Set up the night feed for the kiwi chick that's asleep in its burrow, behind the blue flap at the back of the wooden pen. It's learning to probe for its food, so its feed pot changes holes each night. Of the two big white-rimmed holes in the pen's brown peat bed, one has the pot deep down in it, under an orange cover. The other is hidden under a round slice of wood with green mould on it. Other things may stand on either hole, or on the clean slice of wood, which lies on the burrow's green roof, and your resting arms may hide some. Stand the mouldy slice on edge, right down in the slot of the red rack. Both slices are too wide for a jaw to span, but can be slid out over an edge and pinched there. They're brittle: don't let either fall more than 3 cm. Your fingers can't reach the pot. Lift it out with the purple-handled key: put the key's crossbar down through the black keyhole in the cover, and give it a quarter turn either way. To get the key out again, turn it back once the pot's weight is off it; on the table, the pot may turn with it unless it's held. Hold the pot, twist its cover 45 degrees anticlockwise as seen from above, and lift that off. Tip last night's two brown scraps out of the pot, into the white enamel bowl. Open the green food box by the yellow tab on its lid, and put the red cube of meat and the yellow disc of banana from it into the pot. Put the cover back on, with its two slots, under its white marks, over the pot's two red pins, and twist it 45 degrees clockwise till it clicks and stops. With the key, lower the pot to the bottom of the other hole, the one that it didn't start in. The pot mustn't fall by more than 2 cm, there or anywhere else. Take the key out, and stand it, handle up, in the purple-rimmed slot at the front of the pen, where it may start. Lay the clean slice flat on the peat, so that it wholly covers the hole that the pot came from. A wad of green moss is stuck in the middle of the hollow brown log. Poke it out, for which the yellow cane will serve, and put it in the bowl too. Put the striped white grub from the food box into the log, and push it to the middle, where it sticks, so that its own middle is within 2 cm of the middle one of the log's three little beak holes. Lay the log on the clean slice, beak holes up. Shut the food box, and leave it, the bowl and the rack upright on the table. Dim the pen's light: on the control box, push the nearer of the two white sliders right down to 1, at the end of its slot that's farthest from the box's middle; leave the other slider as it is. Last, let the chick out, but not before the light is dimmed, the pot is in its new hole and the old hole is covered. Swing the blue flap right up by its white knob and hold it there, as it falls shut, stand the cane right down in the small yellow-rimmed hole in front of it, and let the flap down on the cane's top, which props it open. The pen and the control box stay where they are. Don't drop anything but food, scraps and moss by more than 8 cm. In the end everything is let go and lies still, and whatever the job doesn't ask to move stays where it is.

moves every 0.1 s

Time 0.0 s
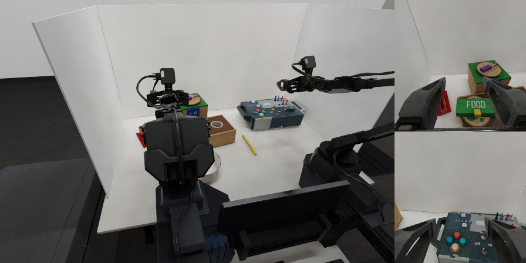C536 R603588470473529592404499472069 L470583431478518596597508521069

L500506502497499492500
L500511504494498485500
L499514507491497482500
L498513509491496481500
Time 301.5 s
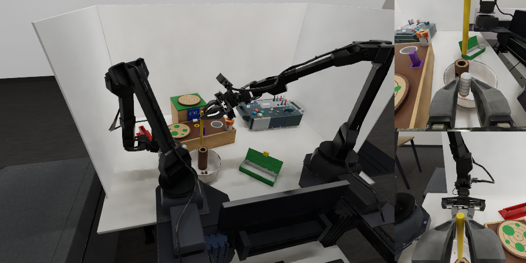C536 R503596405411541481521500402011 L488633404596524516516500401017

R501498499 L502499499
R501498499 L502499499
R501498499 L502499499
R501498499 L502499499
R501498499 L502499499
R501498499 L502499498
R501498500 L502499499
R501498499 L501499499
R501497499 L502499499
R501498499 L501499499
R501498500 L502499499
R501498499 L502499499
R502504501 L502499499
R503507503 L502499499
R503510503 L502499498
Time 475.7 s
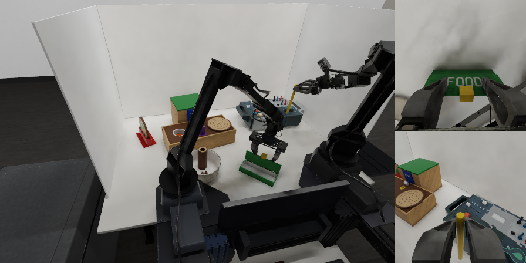C536 R618595470428541556439500421011 L574648403501600500580499441064

L482498476
L483505478
L486509481
L490509486
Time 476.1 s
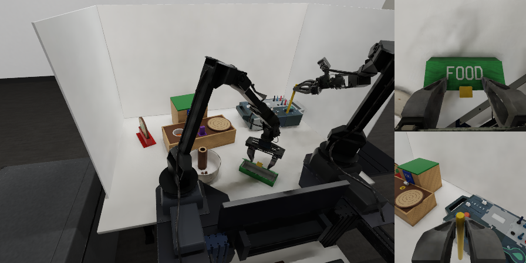C536 R618595470428541556439500421011 L569650396501600500580499440064

L492510490
L494510493
L495510494
L495509494
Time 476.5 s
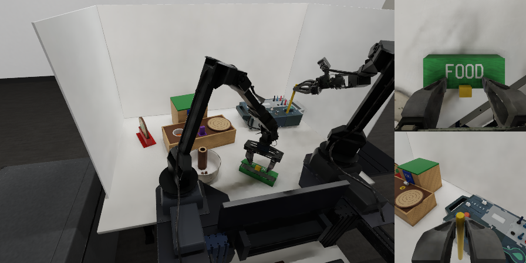C536 R618595470428541556439500421011 L568652395503600501580499440064

L495510495
L495512496
L495513495
L495513495
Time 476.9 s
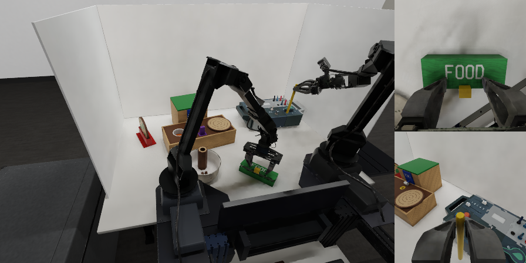C536 R618595470428541556439500421011 L568655394503600501580498440064

L495510496
L495508496
L495506496
L496505497
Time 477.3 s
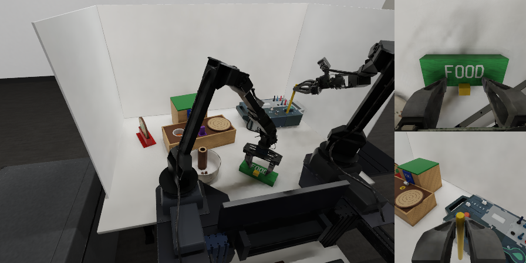C536 R618595470428541556439500421011 L567655394503600501580498440064

L496505497
L496505497
L496505497
L496505497
L496505497
L497504498
L499502498
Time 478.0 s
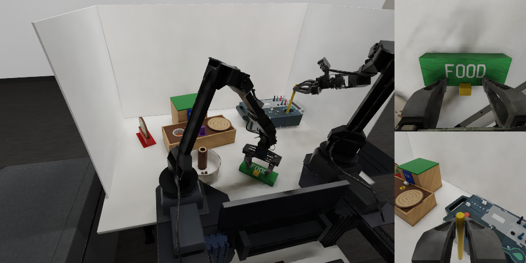C536 R618595470428541556439500421011 L567657393502600501581499441064

hold
hold
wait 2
L508484505502500497500
L516468509503501495500
